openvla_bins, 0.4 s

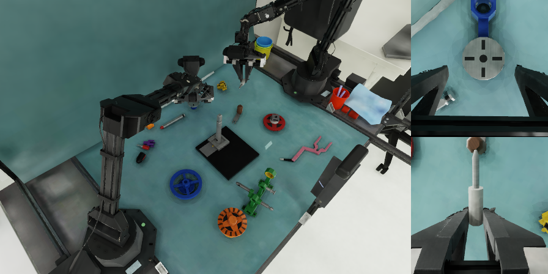R 149 -223 1061, 4 84 54, -92 -18 36, 11. L -49 -143 1059, -3 12 99, 100 -4 3, 66. Camera 824, 0 -60 -80

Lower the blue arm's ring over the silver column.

153 154 116 121 179 142 0 128 128 128 128 128 128 255
